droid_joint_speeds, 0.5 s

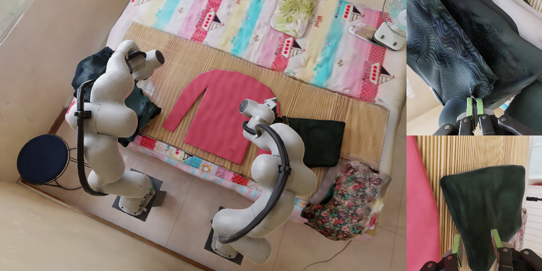R joints -15 36 26 -110 -82 113 49, 635 -356 93, 21 -76 -62, 18 -59 79, 46. L joints 13 21 2 -113 60 112 -34, 508 617 210, -27 77 -58, 14 -57 -81, 8. Camera 70 -92 1338, 25 11 -96, 38 -92 -1

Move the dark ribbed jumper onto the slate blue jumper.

[0.00, 0.00, 0.00, 0.00, 0.00, 0.00, 0.00, 0.48, -0.01, 0.02, 0.00, -0.01, 0.03, 0.00, -0.05, 1.00]
